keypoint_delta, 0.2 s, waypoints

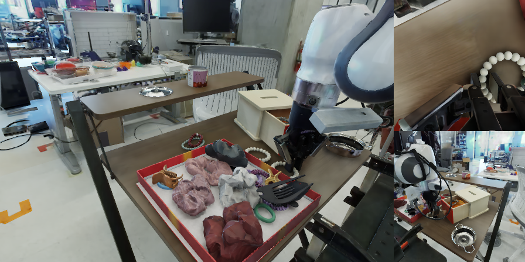R 250 323 457, 0 100 0, -96 0 -30, 20. Camera 336, 2 46 89, 100 -4 0

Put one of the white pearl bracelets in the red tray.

R500500500481500494518500506
